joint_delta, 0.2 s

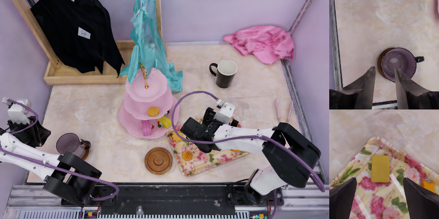R joints 52 85 40 -34 67 76, 260 -206 77, 77 -51 -40, -54 -84 2, 71. L joints 68 62 61 -73 52 64, 175 432 206, 79 -13 -60, -11 -99 8, 29. Camera -180 -23 954, 50 4 -86, 1 -100 -5

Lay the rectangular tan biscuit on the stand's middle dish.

R487508479589495463501 L500500500500500500501
